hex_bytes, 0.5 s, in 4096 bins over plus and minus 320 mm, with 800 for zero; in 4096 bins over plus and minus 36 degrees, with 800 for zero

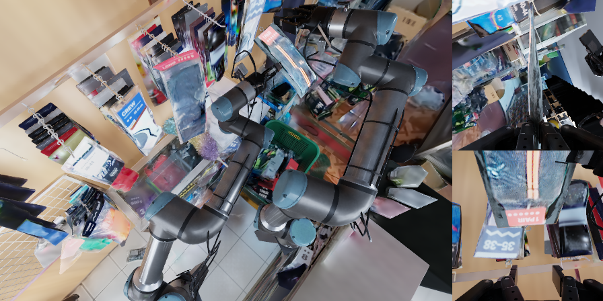R 182 547 678, -76 33 56, -62 -10 -78, 52. L 206 687 601, 74 5 67, 31 -92 -26, 8. Camera 1252, 0 94 35, 100 0 0

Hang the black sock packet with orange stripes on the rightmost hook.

8028017F97FD7FD7F96688027FF7FF800800800FFF
